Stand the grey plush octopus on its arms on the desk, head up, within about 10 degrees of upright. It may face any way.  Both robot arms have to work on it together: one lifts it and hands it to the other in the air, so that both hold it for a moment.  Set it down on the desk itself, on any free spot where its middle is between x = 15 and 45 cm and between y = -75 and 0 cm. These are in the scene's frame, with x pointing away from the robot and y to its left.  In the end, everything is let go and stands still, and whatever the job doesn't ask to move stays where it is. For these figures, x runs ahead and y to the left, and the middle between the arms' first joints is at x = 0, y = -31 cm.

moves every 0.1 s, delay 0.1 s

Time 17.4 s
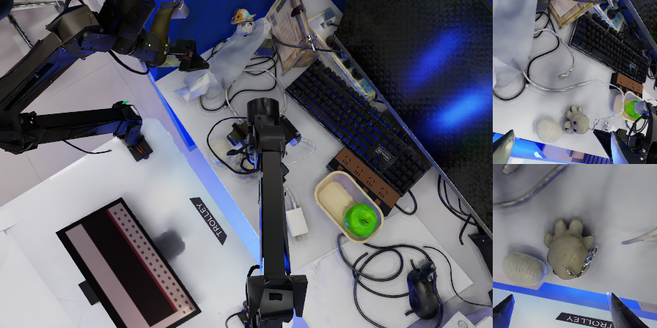C575 R505711307493598517565518426080 L473677353565575509572443460079

R500502498
R500502498
R500502498
hold
hold
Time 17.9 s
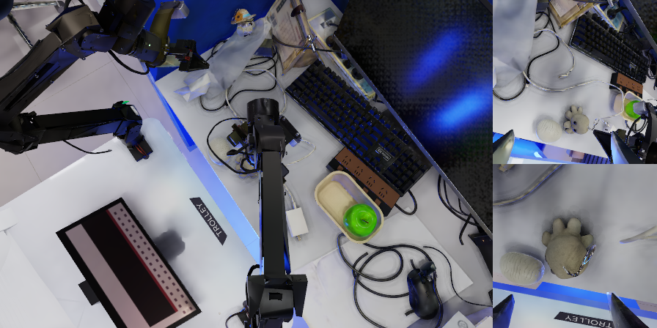C575 R505711306493598516565517426080 L473677353565575509572443460079

hold
hold
hold
hold
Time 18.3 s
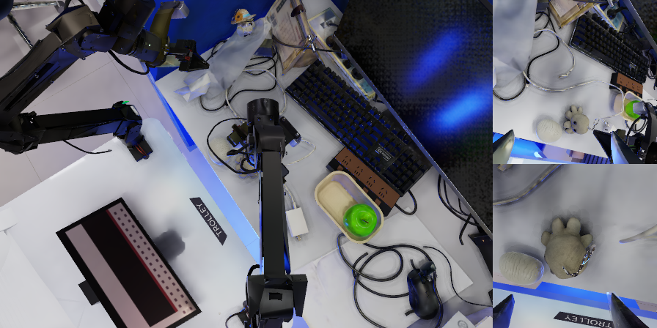C575 R505711306493598516565517426080 L473677353565575509572443460079

hold
hold
hold
hold
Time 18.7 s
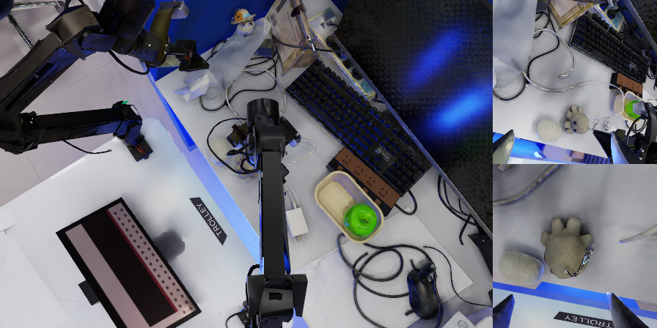C575 R505711306493598516565517426080 L473677353565575509572443460079

hold
hold
hold
hold
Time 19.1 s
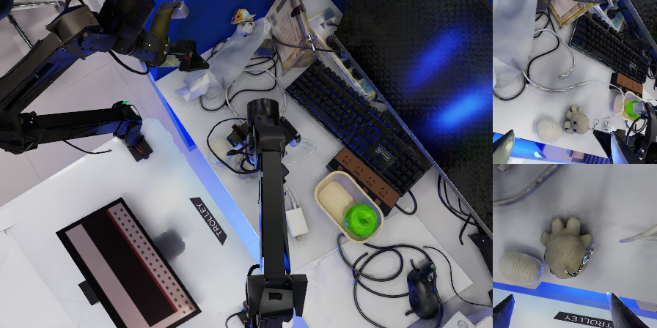C575 R505711306493598516565517426080 L473677353565575509572443460079

done
